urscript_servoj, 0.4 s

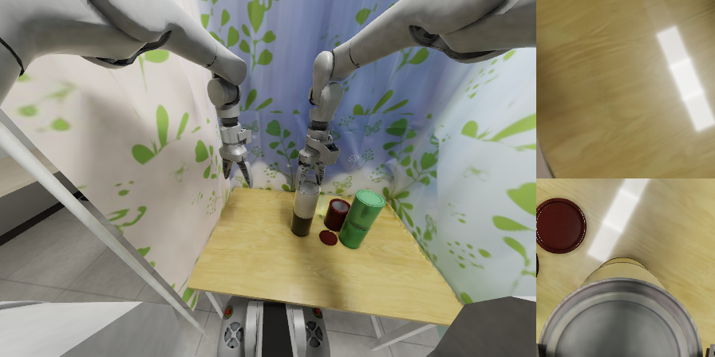R joints 57 -6 -154 -63 -23 70 2, 396 -147 297, -1 0 -100, -35 94 0, 94. L joints -56 2 154 -59 -133 70 -22, 417 149 305, 0 0 -100, -50 -87 0, 119. Base. Camera -114 26 696, 81 -1 -58, -1 -100 0
servoj([0.9920, -0.1004, -2.6923, -1.0993, -0.3964, 1.2191, 0.0391]) # right
rq_move(55) # right
servoj([-0.9697, 0.0406, 2.6837, -1.0294, -2.3145, 1.2207, -0.3904]) # left
rq_move(2) # left
set_base([0.000, 0.000, 0.0000])

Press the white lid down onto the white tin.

servoj([1.0031, -0.0858, -2.6978, -1.1126, -0.3651, 1.2094, 0.0567]) # right
rq_move(52) # right
set_base([0.000, 0.000, 0.0004])
